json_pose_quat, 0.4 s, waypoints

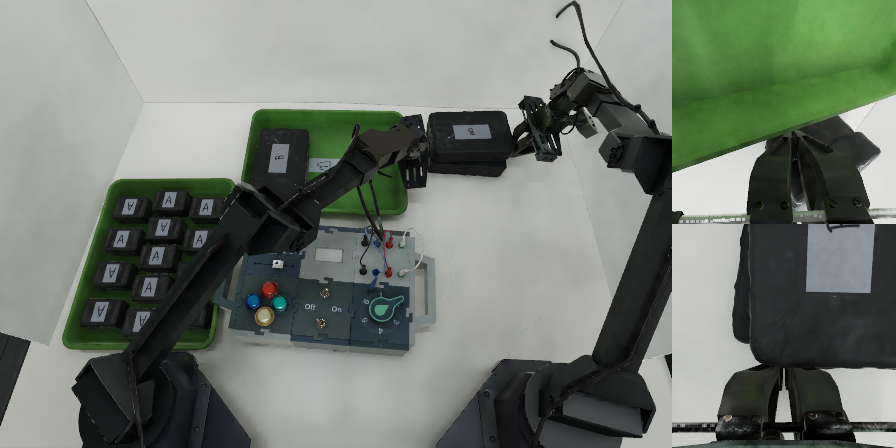R 529 -378 35, -1 25 -97, 100 5 0, 0. L 515 -170 30, 41 -33 -85, 91 5 42, 0. Camera -3 0 746, 44 3 -90, 1 -100 -2
{"right": {"position": [0.529, -0.378, 0.035], "rotation": [0.091, -0.684, -0.718, -0.085], "gripper": 0.000}, "left": {"position": [0.515, -0.170, 0.030], "rotation": [0.273, 0.689, 0.671, 0.033], "gripper": 0.000}}

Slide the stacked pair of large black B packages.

{"right": {"position": [0.528, -0.375, 0.028], "rotation": [0.095, -0.685, -0.717, -0.084]}, "left": {"rotation": [0.273, 0.688, 0.671, 0.032]}}
